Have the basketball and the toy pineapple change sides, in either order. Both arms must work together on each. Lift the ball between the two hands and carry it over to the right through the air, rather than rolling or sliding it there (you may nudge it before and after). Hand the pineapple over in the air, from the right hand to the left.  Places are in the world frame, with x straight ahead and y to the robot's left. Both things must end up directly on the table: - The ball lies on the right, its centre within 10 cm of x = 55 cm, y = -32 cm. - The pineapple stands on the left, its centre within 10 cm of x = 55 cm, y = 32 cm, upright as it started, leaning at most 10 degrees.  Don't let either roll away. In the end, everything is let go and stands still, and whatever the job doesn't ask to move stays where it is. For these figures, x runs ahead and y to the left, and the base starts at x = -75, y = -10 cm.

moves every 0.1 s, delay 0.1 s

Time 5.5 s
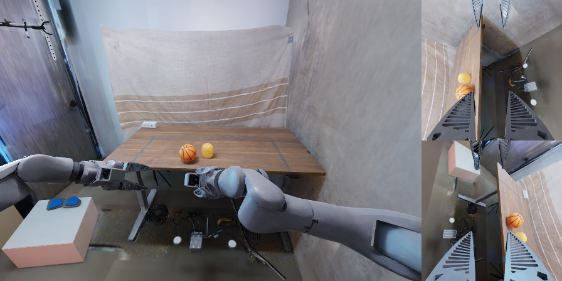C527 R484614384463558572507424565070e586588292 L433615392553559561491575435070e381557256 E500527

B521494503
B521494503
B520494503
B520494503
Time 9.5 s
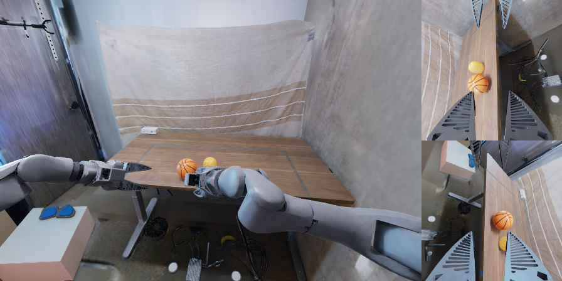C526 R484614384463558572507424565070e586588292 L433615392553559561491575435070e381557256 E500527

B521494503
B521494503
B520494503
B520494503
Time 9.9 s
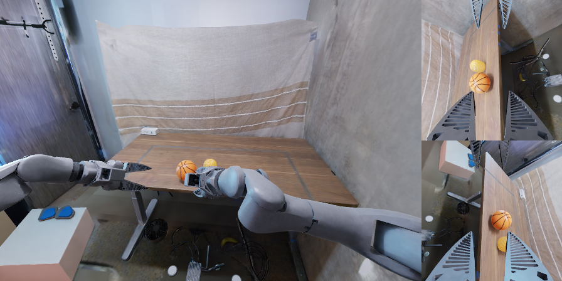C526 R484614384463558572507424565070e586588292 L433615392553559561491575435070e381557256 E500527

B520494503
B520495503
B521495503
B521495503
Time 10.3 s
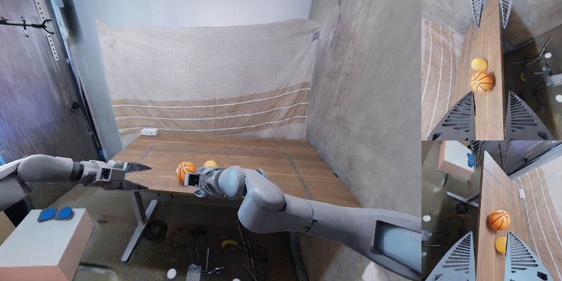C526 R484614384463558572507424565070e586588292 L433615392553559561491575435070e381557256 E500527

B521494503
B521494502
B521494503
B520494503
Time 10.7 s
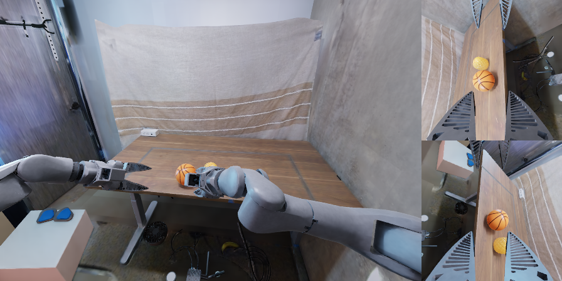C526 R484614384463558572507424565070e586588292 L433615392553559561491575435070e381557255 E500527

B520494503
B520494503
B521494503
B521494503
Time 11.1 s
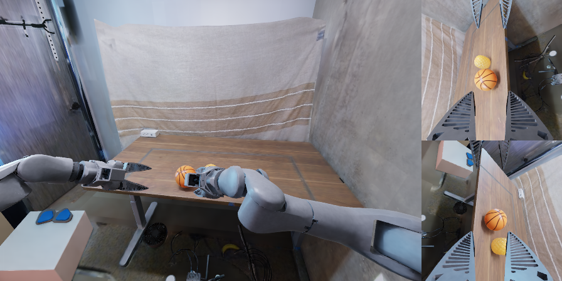C526 R484614384463558572507424565070e586588292 L433615392553559561491575435070e381557256 E500527

B521494503
B521494503
B520495503
B520495503
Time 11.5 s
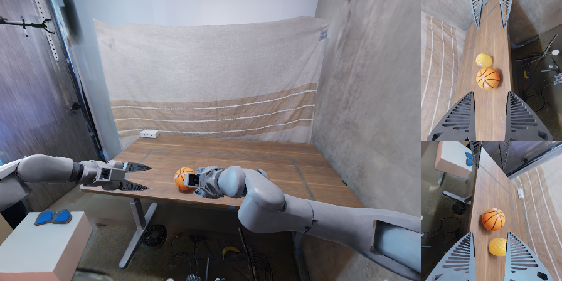C526 R484614384463558572507424565070e586588292 L433615392553559561491575435070e381557256 E500527

B520495503
B520494503
B521494503
B521494503
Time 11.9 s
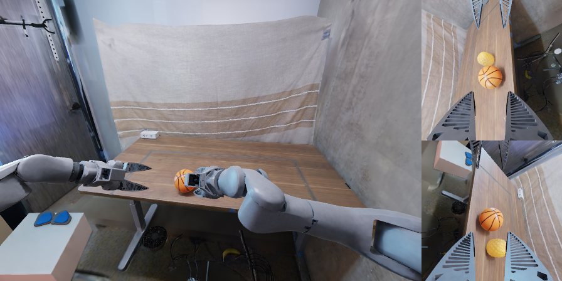C526 R484614384463558572507424565070e586588292 L433615392553559561491575435070e381557256 E500527

B521494502
B521494503
B520494503
B520494503
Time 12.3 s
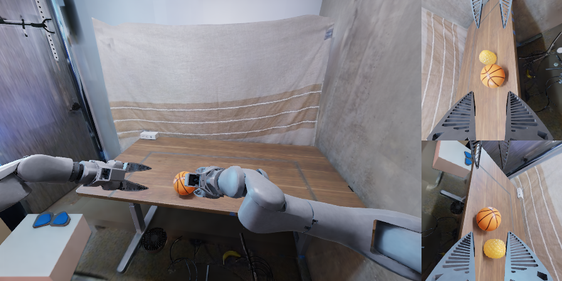C526 R484614384463558572507424565070e586588292 L433615392553559561491575435070e381557256 E500527

B520494503
B516495502
B511496501
B506497500
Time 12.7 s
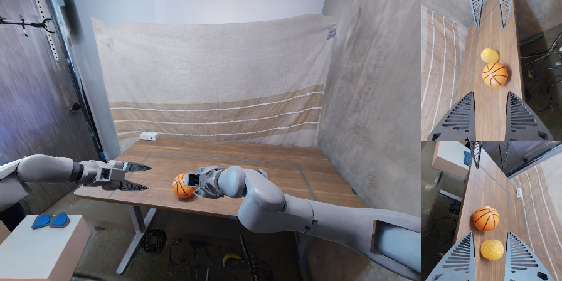C526 R484614384463558572507424565070e586588292 L433615392553559561491575435070e381557255 E500527

hold
hold
hold
R500506507 L502505505
R500511513500499500500 L504511510
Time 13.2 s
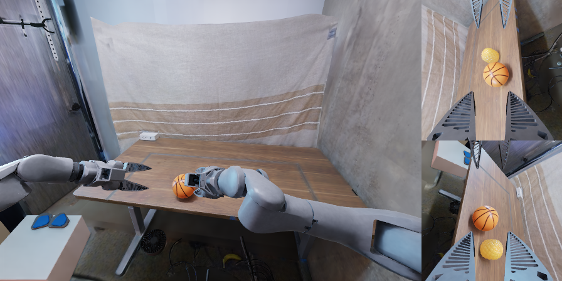C526 R484614385462558572507424565070e586588292 L433615392553559561491575435070e381558256 E500527

R500520519499498500500 L506515517500498500500
R501525524499497500500 L508517522501496500500
R502532531499496500500 L510522528501495499500
R502535535500495500500e495506495 L511527531501494499500
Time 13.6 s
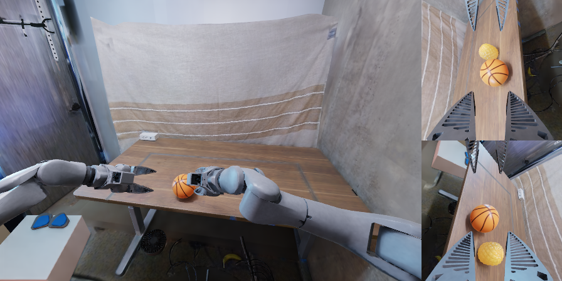C526 R483621393459558570504424565070e585590290 L436624398550560562492575434070e384563261 E500527

R502537537500495499500e491504499 L512527533501494499500
R500539535499495499500 L512527533501494499500
R500533535499495500500 L511525532501494499500
R500525535500496500500 L511523529501495499500
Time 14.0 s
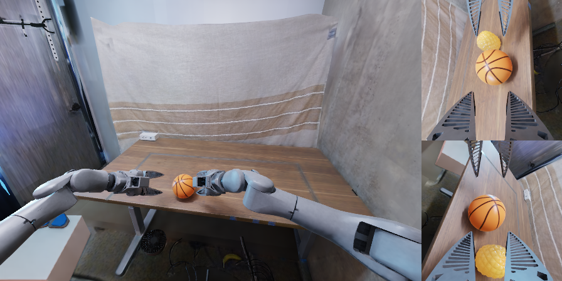C526 R484637408454559567499425566070e582591290 L441638410546560566498575434070e390571270 E500527

R500519529501497500500 L509518524501496500500
R499516522 L507514520
R499512516500499500500 L504510515
R499507512 L504506511500499499500
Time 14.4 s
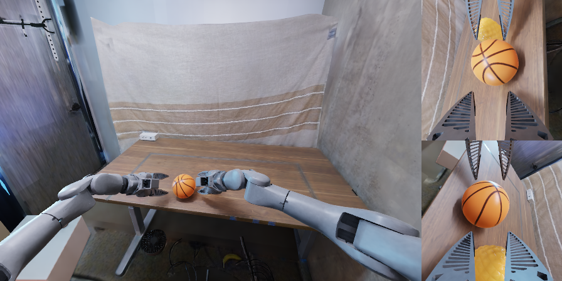C526 R484645418452559565496425566070e577590294 L444646418543560568501575434070e396575277 E500527

R499502506 L503501506
R499500502 L502499502
L500500501
hold
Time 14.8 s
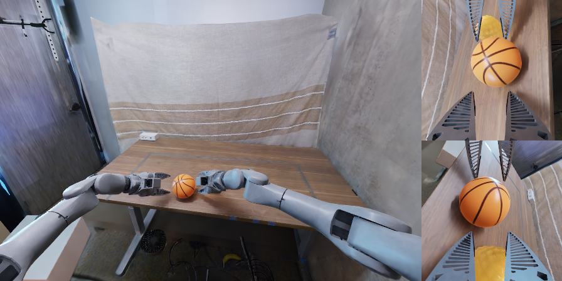C526 R484646420452559565496425566070e574589295 L445647420543559568502575434070e398575279 E500527

hold
R494505500 L506505501
R487511499 L513511501
R484509498 L516510500
R486505499 L514506500
R489502500 L512503500
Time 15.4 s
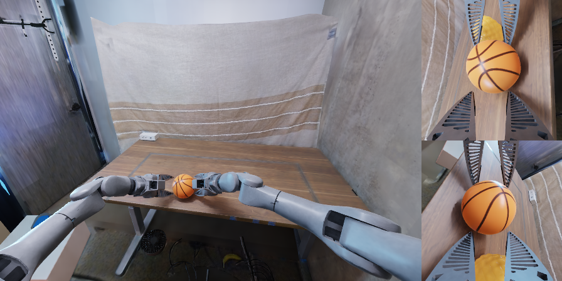C526 R479649420452559565496425566070e571590295 L449650420543559568502575434070e400577280 E500527

R491501500 L510502499
R496495501 L506496499
R498489500 L505490499
R501478500 L506480500
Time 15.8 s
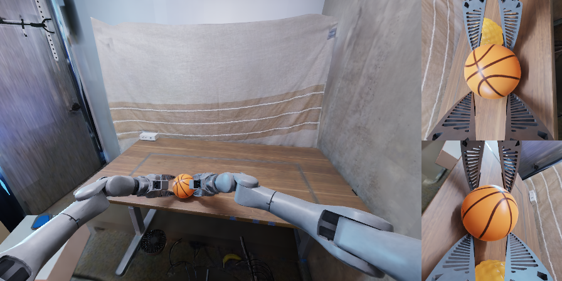C526 R476649420452559565496425566070e569589296 L452649420542560568501575434070e400577280 E500527

R504471501 L508472500
R511469503 L513468501
R515469503 L517469501
R517476503 L517475502
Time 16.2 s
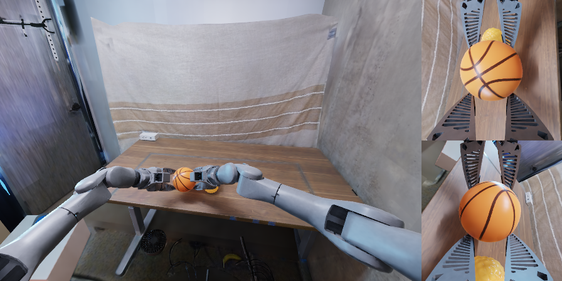C526 R478638420451559565496425566070e573588297 L455639420542560568501575434070e399577279 E500527

R516482504 L515480503
R510491502 L509489502
R505496501 L504495501
R502499501
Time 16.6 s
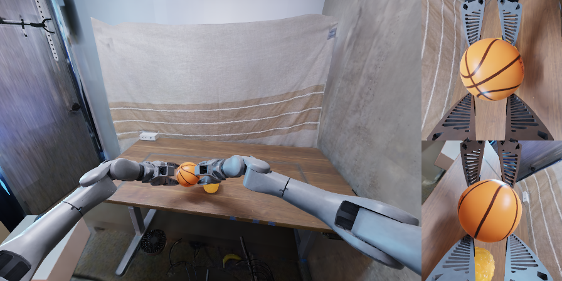C526 R483633421452559565496424565070e577586298 L459633421542559568502575434070e399576280 E500527

hold
hold
hold
hold
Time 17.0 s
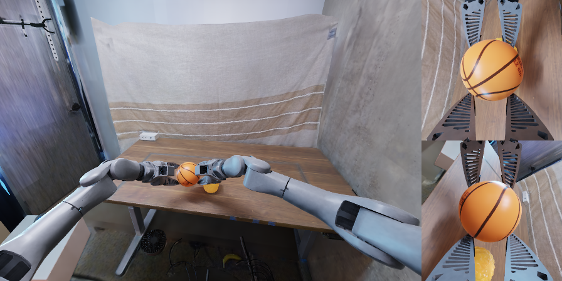C526 R483633421452559565496424565070e577586298 L460633421543559568502575434070e399576280 E500527

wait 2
R500493500 L500492500
R499485500 L501485500
R498476500 L501476501
R497471500 L501472501
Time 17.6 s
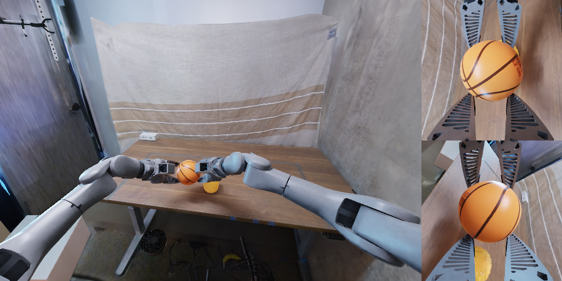C526 R483629421452559565496425566070e578585299 L460629421542560568501575434070e399576280 E500527

R498473500 L501474501
R498478500 L501478500
R499488500 L501487500
R499495500 L500495500
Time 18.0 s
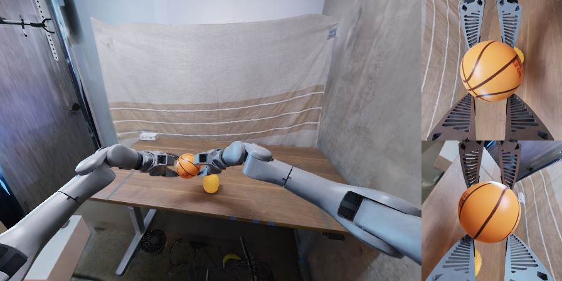C526 R483620421452559565496425566070e579582301 L460621421542560568502575434070e398574281 E500527

hold
R498499499
R498499499
B506498499
B510496498
B515495497
B518494496
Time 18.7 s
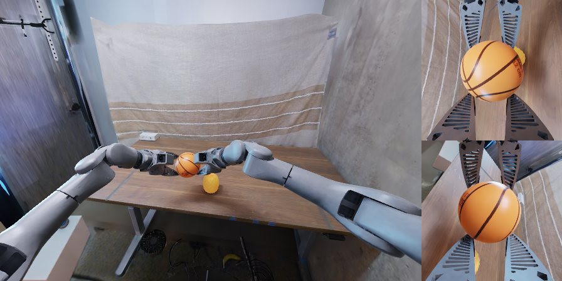C526 R483619421452559565496424565070e579582301 L460620421542559568502575434070e398574281 E500527

B519494496
B519494496
B519494496
B519493496
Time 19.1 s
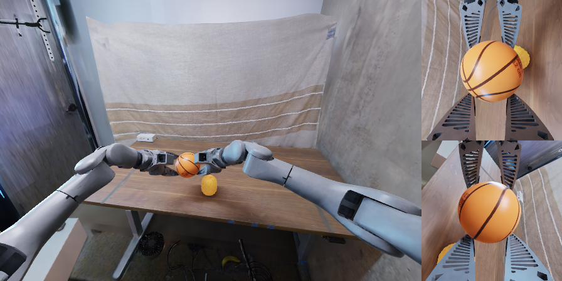C526 R483619421452559565496425565070e579582301 L460620421542559568502575434070e398574281 E500527

B519493496
B519493495
B519493495
B519493495
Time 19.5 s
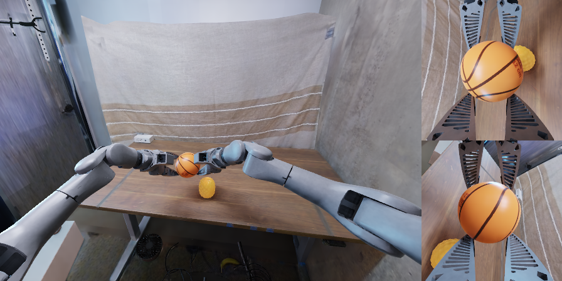C526 R483619421452559565496424565070e579582301 L460620421542559568502575434070e398574281 E500527

B519493495
B514495497
B510496498
B506497499
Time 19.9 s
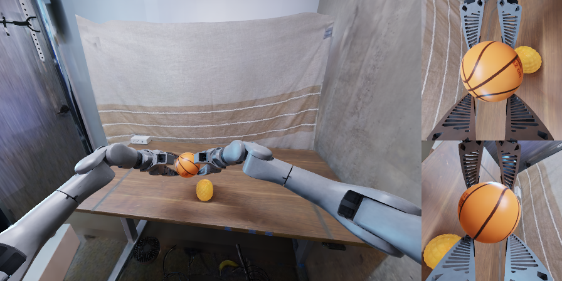C526 R483619421452559565496424565070e578582301 L460620421542559568502575434070e398574281 E500527

hold
hold
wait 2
R508498500500499501500 L508497500501499501500
R515496500 L515495500
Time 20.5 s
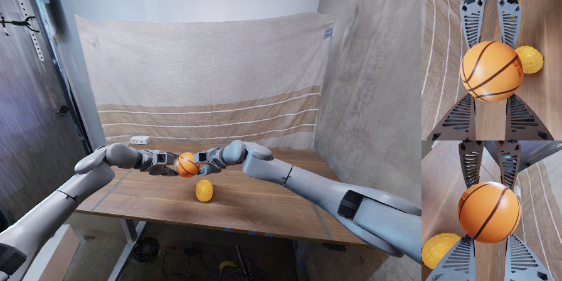C526 R483619421451559565496424565070e579582301 L461619421542559569502575434070e398574281 E500527

R527496500 L526496500
R534496498 L533496501500501500500
R547496499500502500500 L546494501
R555497499 L553494501500502500500
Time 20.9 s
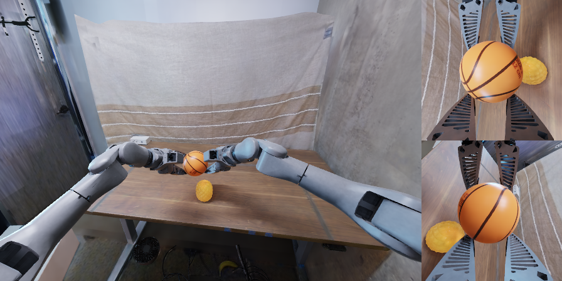C526 R494616421451558565497424565070e587581298 L472618421542559569501576435070e402576284 E500527

R561499498500502499500 L560494501500503500500
R563500498500503499500 L561494502500503500500
R564501498500503500500 L562495502500503500500
R564502498500503500500 L562497502500503500500
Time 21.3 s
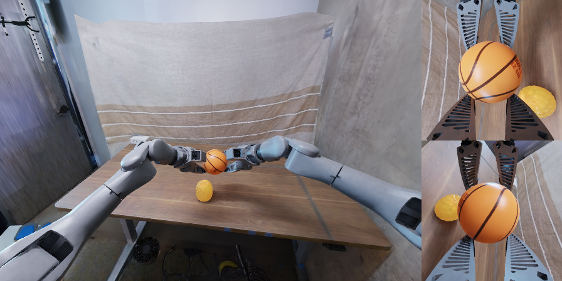C526 R518615420453558566499424565070e601579291 L496617422545559567498576435070e412578292 E500527

R564503498500503499500 L562498502
R564503498500503499500 L562498503500502500500
R564506499500503500500e520496478 L563501502500503499500
R564509499500503500500e517497479 L562503502500503499500
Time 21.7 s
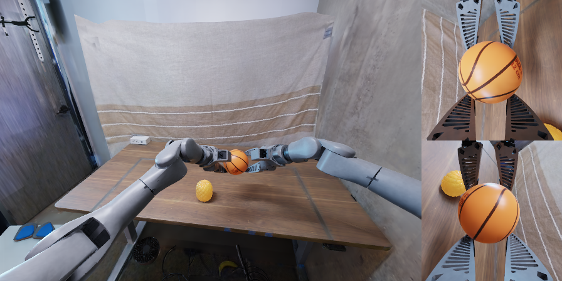C526 R543615420456558568501424565070e612575283 L521617422547559566496576435070e427578301 E500527

R561519496499503500500 L560512501499503500500
R561521497500503500500 L560515502
R552533498 L550528501501502501500
R543544499 L541539500
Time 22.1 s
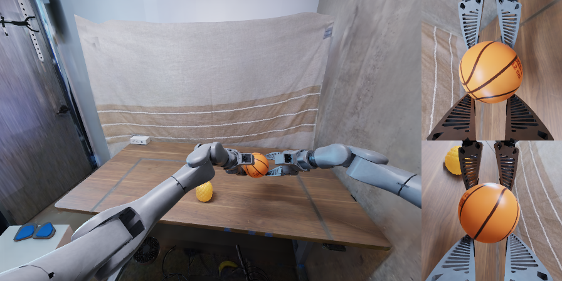C526 R564620420458558570503424565070e617574277 L542622423549559564495575434070e441575306 E500527

R528551498 L526547500
R518550498 L517547500
R509542498 L510541499
R506535499 L506534499
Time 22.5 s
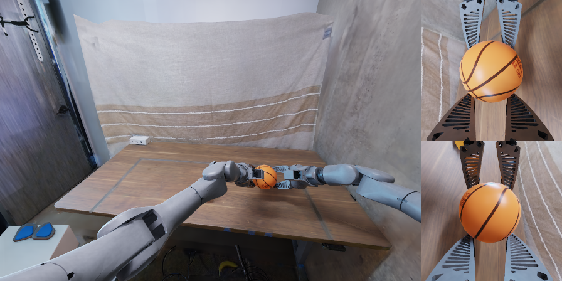C526 R577640420459558570504424565070e614578277 L555641423550559564494576435070e454575307 E500527

R503523500 L503522500
R501515500 L502514500
R501509500 L501508500
R501507500 L501507500
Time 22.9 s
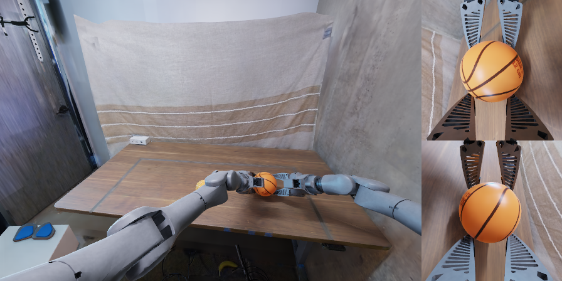C526 R578649419459558570504425565070e610582279 L556650423550559564494576435070e459574307 E500527

R501503500 L501503500
hold
hold
hold
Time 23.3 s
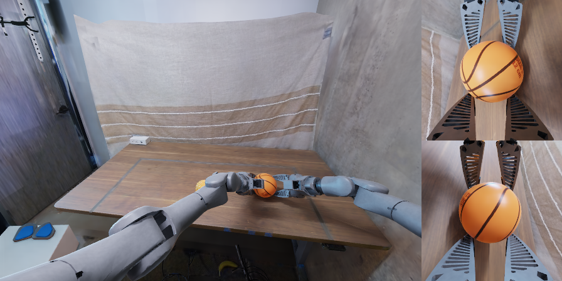C526 R578651419459558570504425566070e609582279 L556651423550559563494576435070e460574307 E500527

R501501500 L500501500
R502502500 L499502501
R503503500 L497502501
R504502500 L496502501
R506501500 L494502501
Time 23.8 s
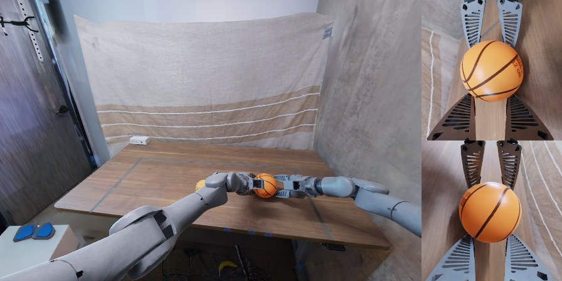C526 R578651419458558570504424565070e609582279 L556652423550559563493576435070e459574307 E500527

R507500500 L493501500
R512498499 L487500501
R517496499 L481499502
R522488492 L476492497
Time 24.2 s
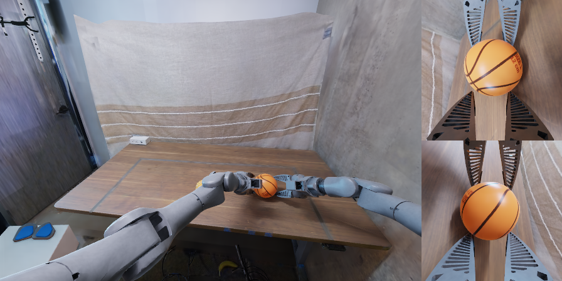C526 R581651419458558570504424565070e610581279 L553651423551559563493576435070e456575306 E500527

R522480486 L474486491
R519467480 L472475487
R517458477 L471465485
R505449478495505501500 L474454486497497495500
